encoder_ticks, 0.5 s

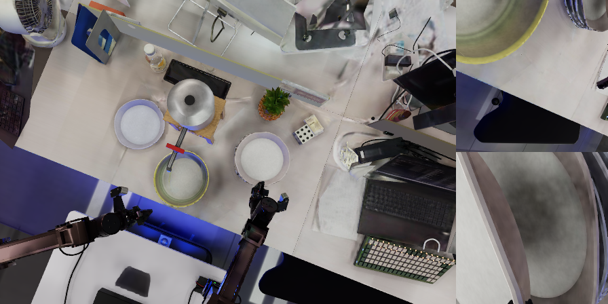R joints -7 93 63 -16 -15 76, 441 -309 123, 66 17 -73, -71 -16 -69, 3. L joints -53 73 72 -43 -2 -90, 219 15 250, 43 -55 -72, 44 -57 70, 32. Camera 426 -190 1514, 6 2 -100, 36 -93 0
1968,3107,2766,1865,1882,2913,3,1445,2874,2866,1555,2027,1025,32

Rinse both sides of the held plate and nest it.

1987,3041,2718,1851,1876,2907,0,1445,2874,2866,1555,2027,1025,32
